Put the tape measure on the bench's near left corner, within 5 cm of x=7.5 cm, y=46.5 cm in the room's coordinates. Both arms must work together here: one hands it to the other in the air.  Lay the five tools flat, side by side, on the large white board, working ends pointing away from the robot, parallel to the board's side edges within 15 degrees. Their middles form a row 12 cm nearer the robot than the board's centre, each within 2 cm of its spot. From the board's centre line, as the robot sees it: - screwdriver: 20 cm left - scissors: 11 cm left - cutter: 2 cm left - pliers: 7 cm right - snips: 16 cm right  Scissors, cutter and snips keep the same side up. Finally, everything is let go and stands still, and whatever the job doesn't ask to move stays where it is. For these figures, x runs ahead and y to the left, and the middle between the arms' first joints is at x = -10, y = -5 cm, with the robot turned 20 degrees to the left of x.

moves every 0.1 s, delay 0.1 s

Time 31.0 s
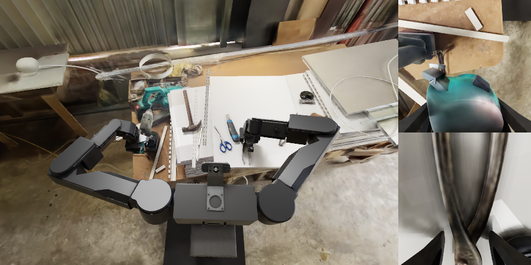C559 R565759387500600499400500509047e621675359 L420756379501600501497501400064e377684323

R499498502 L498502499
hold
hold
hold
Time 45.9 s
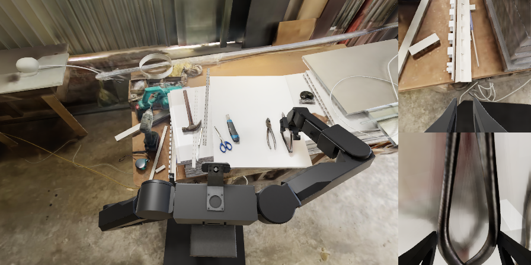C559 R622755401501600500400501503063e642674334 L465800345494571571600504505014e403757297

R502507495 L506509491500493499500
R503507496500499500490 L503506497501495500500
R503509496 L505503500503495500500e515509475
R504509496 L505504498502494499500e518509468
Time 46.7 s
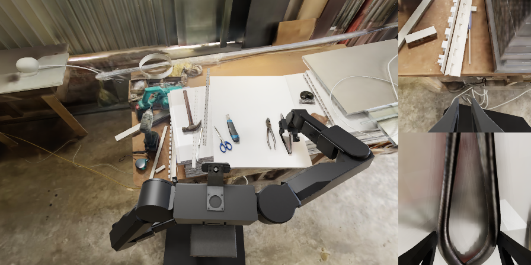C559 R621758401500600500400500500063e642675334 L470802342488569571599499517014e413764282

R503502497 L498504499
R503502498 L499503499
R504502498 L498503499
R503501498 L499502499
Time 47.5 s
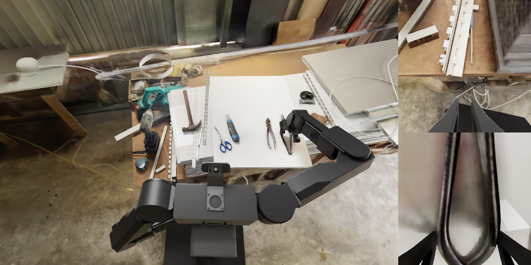C559 R622758400500600500400500501063e642675334 L469803342487569571598500517014e413764281

hold
R500500500500500500515
R500500500500500500515
R500500500500500500514
hold
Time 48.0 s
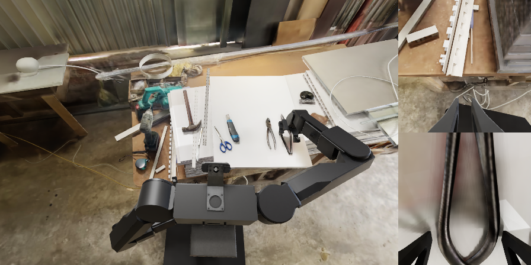C559 R622758400500600500400500501076e642675334 L469803342487569571598500517014e413764281

hold
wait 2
R500495500
R500491501
R498482501 Le504500486
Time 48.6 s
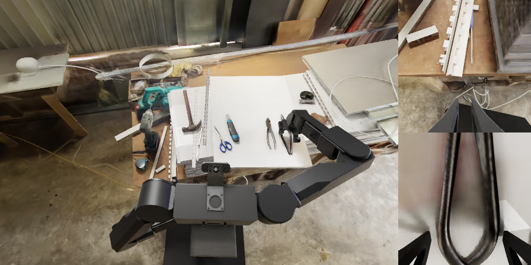C559 R622758399500600499400500501077e642674333 L469803342487569571598500517014e413764280

R496472503 Le505499482
R487471504502498501500 L498502497
R479478503502497501500
R468488502501495501500 L501499502
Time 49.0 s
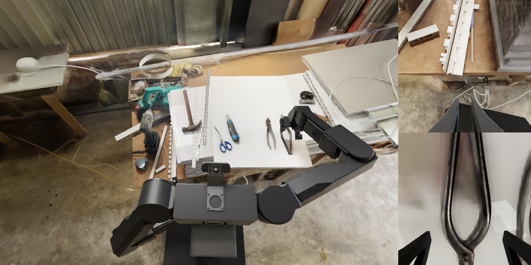C559 R621750400501600499400501502077e642672333 L469803341487569571598500518014e415764276

R460492503501493500500 L501499503e505500487
R452494505501492501500 L500499502e505499485
R451495504501492501500 L496500498
R455496502500493501500 L501502497
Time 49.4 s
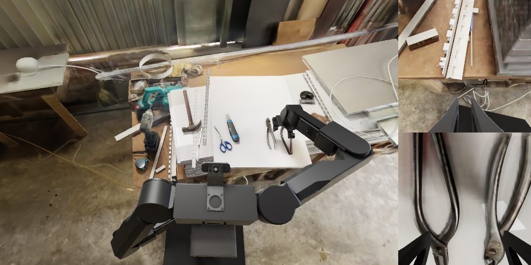C559 R610749401501600500400501498077e640671336 L469802343487569571598500518014e415764274

R455498501500493501500
R454498501500493501500
R454499500499492501500 Le504500490
R455501500499492500496 Le504499490
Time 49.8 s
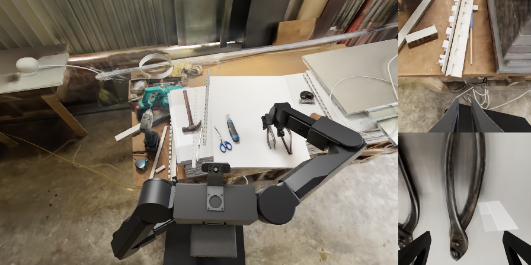C559 R594747403501600501400501491077e634670344 L469802343488569572599500517014e416764273

R456502499499493500500 L499501498
R455503497499493501500
R456503497499493501500
R456503496498493501500e474496523
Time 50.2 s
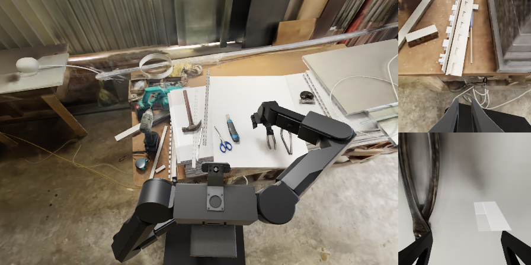C559 R580747405501600501401501485073e627669352 L469803342487570571598500517014e416764271

R456503497498494501500e472496523
R458500499500493499500 L500503504
R458500498500494500500 L500506508501501500500
R459500498499494500500 L501513515502501500500
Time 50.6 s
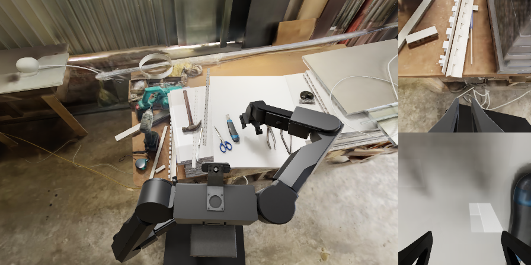C559 R568748405501600501402501481073e619668359 L469803343488569571599500517014e417764272

R461500497499494501500 L500516520503500501500
R471503497499495501500 L499513519
R478504498499497500500 L501512514501500500500
R481503498499498500500 L501511512502501500500
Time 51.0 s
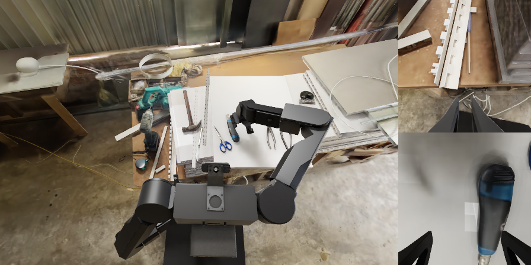C559 R556747405501600501403501475073e612668365 L470809349488567574599500516014e418766274

R480502499499497501500 L500510512
R484502500 L500508511
R487503500 L501506510
R488503500 L501504508501500499500e505503499
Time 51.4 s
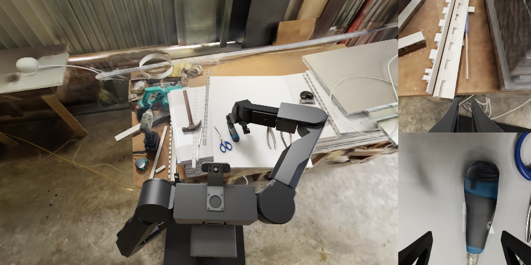C559 R552747405500600501404501473073e609668366 L470812352488565575599501515014e419767275

R488503500499498500500 L501504507e505502499
R489502500 L499505505501499500500
R489502500 L500507504
R490503500 L501507503
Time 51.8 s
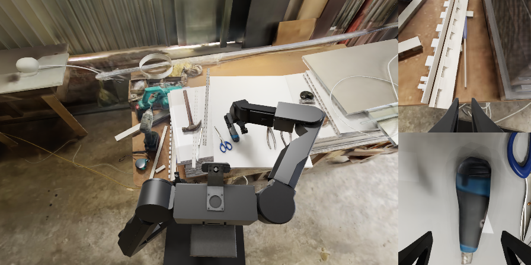C559 R549747406501600501404501472073e607668368 L470813355488564576599501515014e420768275

R492503500 L501503503
R494503500 L501500504
R495502499 L501499503
R495502499 L501499503
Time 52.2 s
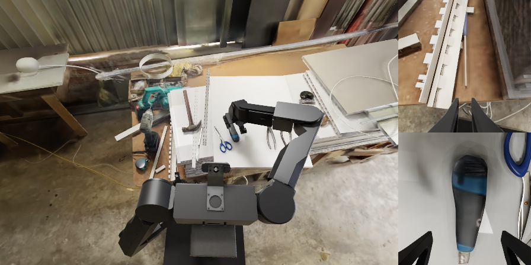C559 R548747406501600501404501472073e606669368 L470814355488564576599501515014e421768276

R495502499 L501500503
R495502500 L501499503
R496502500 L501499502
R498502500
hold
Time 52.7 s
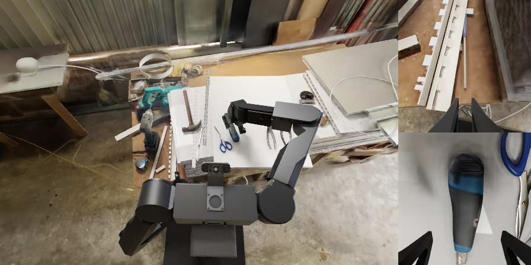C559 R547748406500600500404500471073e605669369 L470814355488564576599501515014e421768276

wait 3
R500501499500500500488 L500501503
R501503498500500500488 L499502505
R501510496500500500494 L497506510
R502516495 L496509513
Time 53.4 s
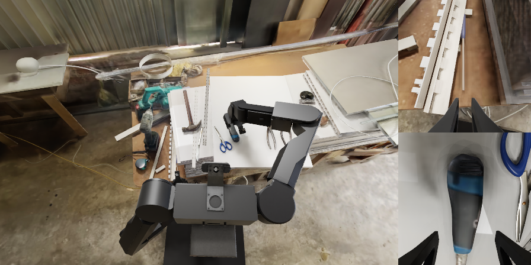C559 R547749406500600501404500472060e605670369 L470815357489564576599499515014e421768277

R502514495 L496507509
R502512496 L497505507
R502510499 L498506505
R502512498 L497506507
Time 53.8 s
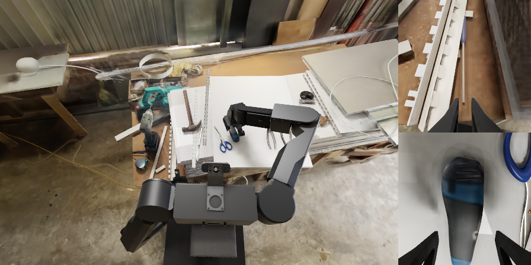C559 R547753405499600500404499472060e605673370 L470816360489564576599500515014e422769279

R502511498 L497504506
R502506499 L498503503
R503505500 L498504503
R502505501 L498504505
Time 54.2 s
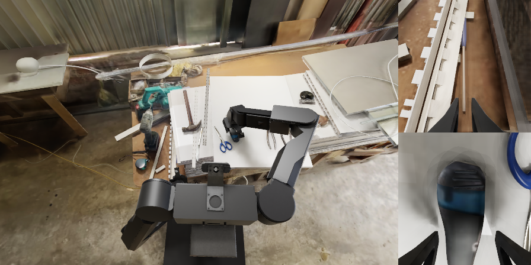C559 R546756404499600500404499472060e605675370 L469818363489564576599500515014e422769281

R503507500 L497504507
R503505500 L498504505
R502503500 L498504503
R502501501 L497504501
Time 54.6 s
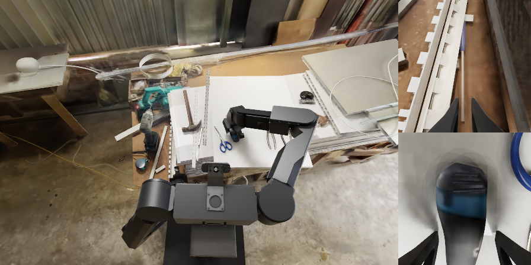C559 R547758404499600500404499472060e605676370 L469818365489564576599500515014e422770282

R502501501 L498504500
R502501501 L497504499
R502501501 L498504499
L498504499
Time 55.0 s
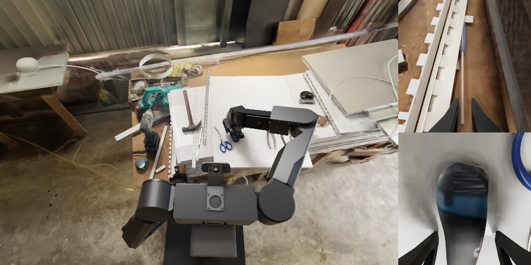C559 R547758404499600500404500472060e605676370 L469818365489564576599500515014e422770282

L498504499
L498504499
L498504499
L498504499
L498504499
L498504499
L498504499
L498504499
L498502499
L498500499
L498500499
hold
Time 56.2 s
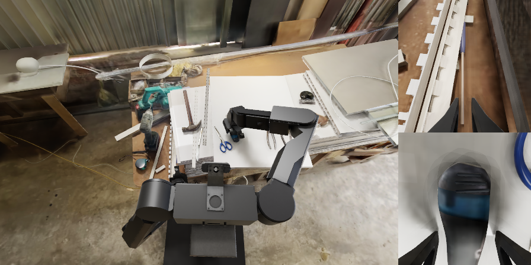C559 R547758404500600500404500472060e605676370 L469818365489564576599500515014e422770283

R500499500500500500460 L499501499500500501486
R500499500500500500460 L499501499500500501486
R500500500500500500460
R500500500500500500462 L501501498
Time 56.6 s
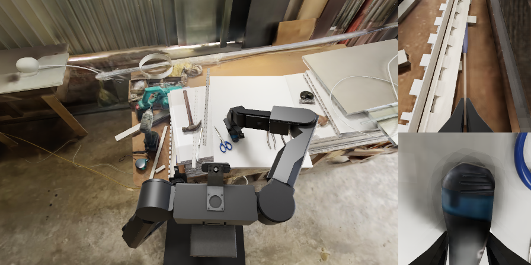C559 R547758404500600500404500472039e605676370 L468818365488564576599500516002e422770283

R500499500500500500462 L501501498
R500499500500500500462 L501501498
R500495500 L502501496
R500491500 L503501494
R505485499500502500490 L505500489
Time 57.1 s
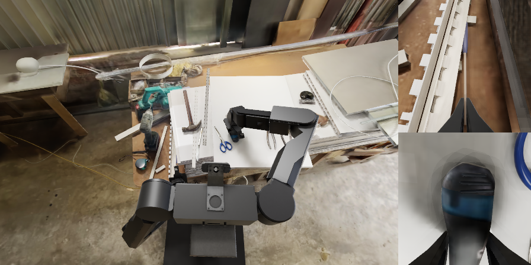C559 R547758404500600500404500472039e606675370 L468818365488564576599500516003e422770282

R510478499 L507499486
R520480496501504501490 L510495479
R531487492501507501490 L513491475
R537494489500509501490 L512483471
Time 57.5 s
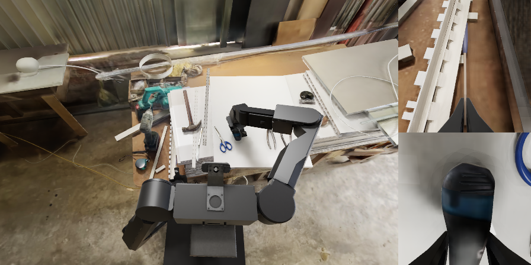C559 R552753404501600500403501477039e608672368 L468818362486564576599502517003e423770280

R535495488500508501490 L509474474501502498498
R534494488500507501490 L502466481502504497498
R535494488500507501490 L493465485502505498498
R533497489500507501490 L484464492502506499498
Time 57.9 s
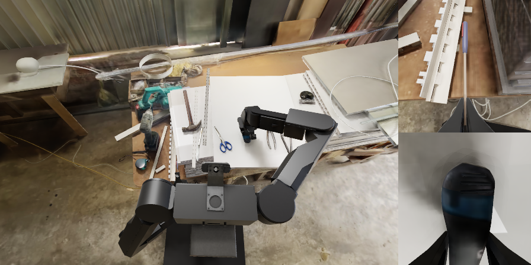C559 R565753400500600500401500488039e619672360 L470811353488565575599501514003e419767275

R527500491500506501490 L486468495501507498498
R519500492500504501490 L488473498502506499498
R510503493 L490478497501504498498e481484494
R506505493500501500490 L492482496501503498498e485486493
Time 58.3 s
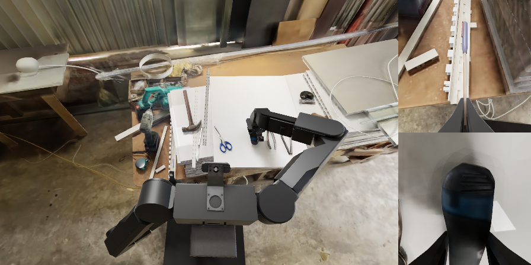C559 R575753398500600501400500496039e626673355 L464801352495565576600501505003e408759275

R505507493 L490482497501502499498
R504507493 L493484498
R504508492 L494485499501502498498
R504507493499501501490 L497488498
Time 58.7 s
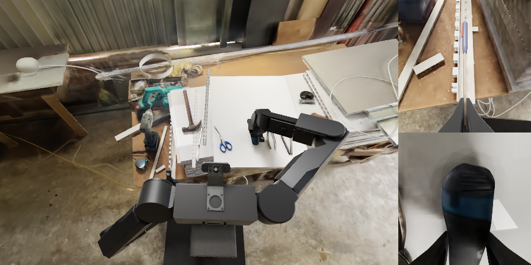C559 R576754398501600501400501497039e626673354 L461798351497565576600501503003e404756275

R503506494 L495488498502502500498
R502506494e502500498 L496487499
R502507494e501500499 L495487498
R503504494 L496488499501501499498
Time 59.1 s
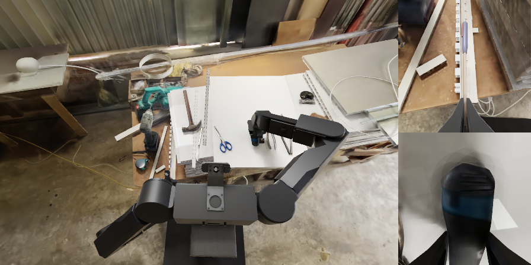C559 R577758397501600500400501498039e627674354 L459796351498564577600502501003e401753275

R500501497 L499490499
R500499498 L499493498
R500499498 L501493498
R500499498 L501494498
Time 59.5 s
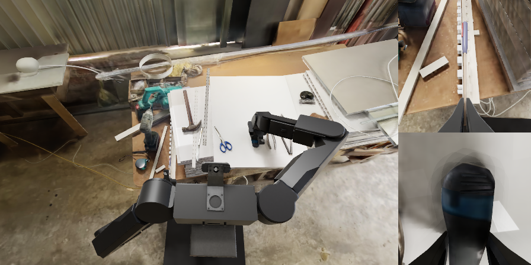C559 R577758397501600500400501498039e626674354 L458795351499564576600502500003e400752275

R500499498 L501493499
R500499498 L501493499
R501500498 L500495499
R501500498 L500498499
R501500498 L499499500
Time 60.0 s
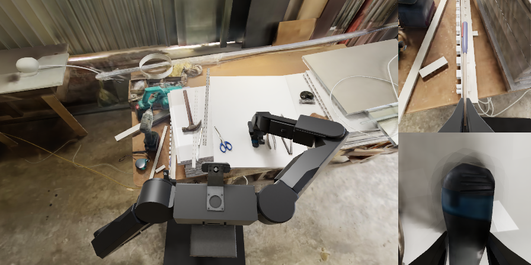C559 R577758397501600500400501498039e627674354 L459794351500564577600501500003e400752275

hold
hold
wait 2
R500500500500500500515
R500500500500500500515
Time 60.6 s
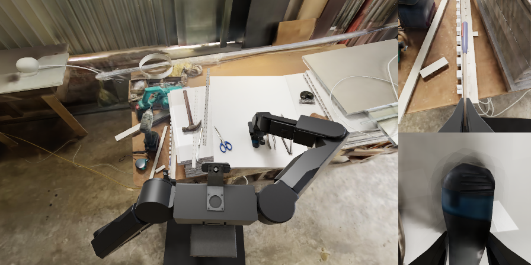C559 R577758397500600500400500498039e627674354 L458794351500564577600501500003e399752275

R500500500500500500514
hold
hold
hold
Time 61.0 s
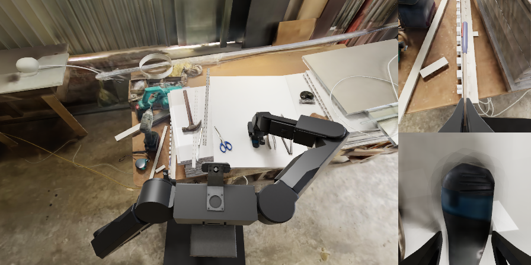C559 R577758397500600500400500498052e627674354 L458794351500564577600500500002e399751275

hold
R500495500
R500491500
R498481500 L497496500500501500498
R496473502 L495493499500502500498
R488474503502497500500 L488484499500505500498
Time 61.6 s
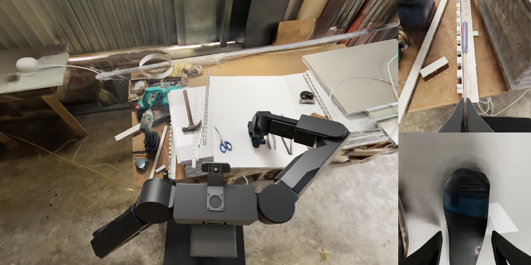C559 R577755396500600499400500498052e627672354 L458793350500564577600500499002e398750275

R480480503501494500500 L484479499500506500498
R469489501500492500500 L478471501502507501498
R460493501501490500500 L480471500501508500498
R458496500501489500495 L482469502501509501498
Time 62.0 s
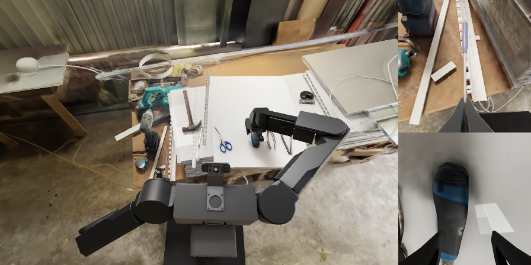C559 R569749396501600499400500490052e623668356 L450784350509565576599499489002e386735278

R460498498501490500495 L485468506501509501498
R460499498501490501495 L491467511502511500498e479454513
R459499497500490501500 L495467514502513501498e481453516
R460502497499490500500 L496467516502512501498
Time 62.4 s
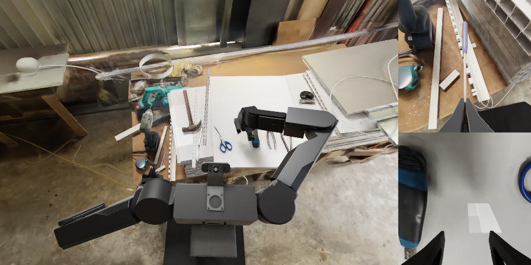C559 R557747396500600501402500480047e615667362 L447775352519565573597499476002e377717283

R460503497499490500500 L498466518502513501498
R463503498499491500500 L498467517502513502498
R467502500500493500500 L498472515502511502498
R475503503500496500500 L498480510502508502498
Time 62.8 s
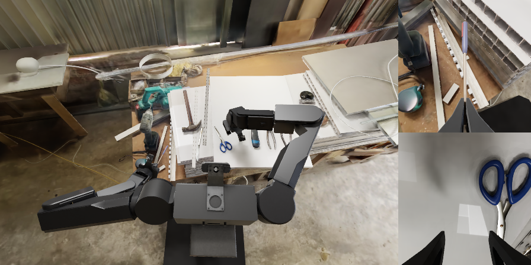C559 R543747395500600500406500467046e605667368 L446762358531564570592499460002e373695295

R479503503500497500500 L499484508501507502498
R482503504500497500500e482498507 L500488505499507501498
R483502503500497500500e482497506 L500488506500508503498e513454538
R486500504 L497493503499504502498
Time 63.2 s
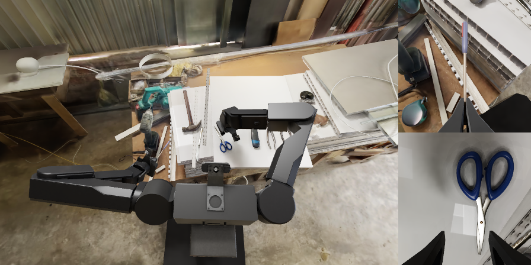C559 R535748394499600499408499461046e599667371 L447754362539564567586500450002e376672313

R490500505501499499500 L496495504500502501498
R491500505 L496497504
R491500505501499500500 L496496504501501501498
R490499505 L496496504500502501498
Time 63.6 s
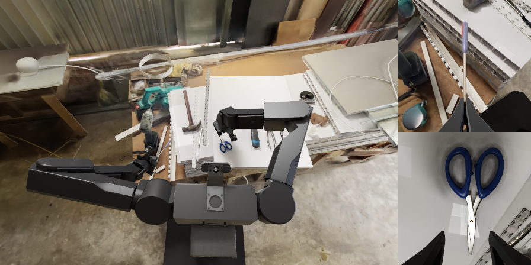C559 R532748394500600499409499460046e596667373 L448752362542563565585499447002e378665317

R489499504501498500500 L494495506501503502498
R491500504 L492498506
R494500505 L492502504
R496500505 L493503502
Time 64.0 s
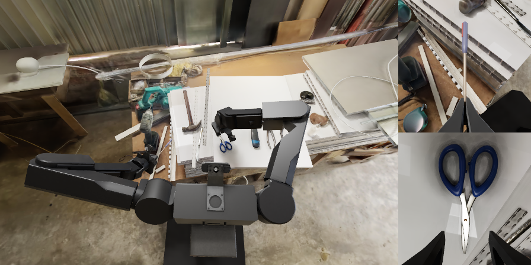C559 R531748394499600499409499458046e595667373 L448750363544563564583500444002e380661318

R496499505 L494502502
R496499505 L494502502
R496500505 L495501503
R497500504 L496501502
